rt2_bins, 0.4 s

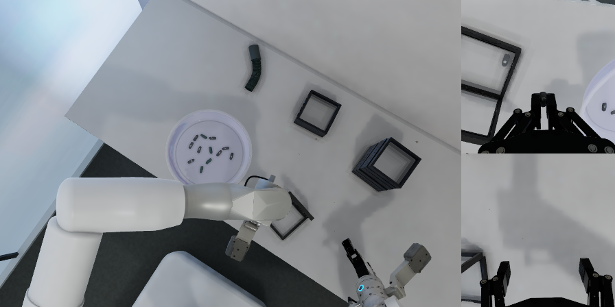R 469 -225 97, 36 12 -93, -30 -92 -24, 72. L 446 46 91, 0 0 -100, -12 99 0, 6. Camera 397 95 1158, 11 7 -99, 53 -85 0

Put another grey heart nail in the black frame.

0 128 128 128 128 128 128 0 126 98 113 128 128 99 242
